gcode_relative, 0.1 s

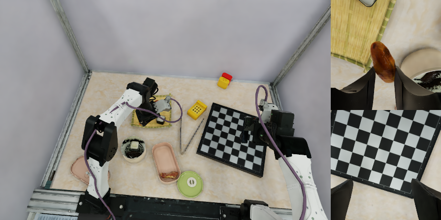R 286 -308 204, 64 1 -77, 1 -100 -1, 86. L 371 165 95, 4 -19 -98, -92 -39 4, 27. Camera -81 45 943, 53 2 -85, 8 -100 2

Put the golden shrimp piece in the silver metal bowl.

T2 G91 G1 X-24.6 Y8.7 Z1.6 A-0.2 B0.2 C-1.7 S0.0
